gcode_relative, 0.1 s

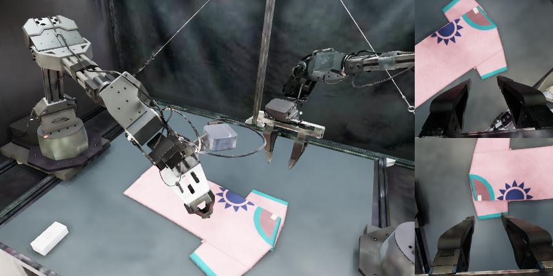R 92 -156 143, -48 2 -88, 17 98 -7, 44. L -121 -49 157, 33 -30 -90, -63 -77 2, 44. Camera -472 -222 588, 74 34 -57, 43 -90 2

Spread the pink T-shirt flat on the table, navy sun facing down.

T1 G91 G1 X-0.3 Y-0.6 Z-2.8 A0.0 B-0.4 C0.5 S44.0
T2 G91 G1 X-1.0 Y-3.9 Z-4.9 A-0.3 B0.0 C0.5 S44.7
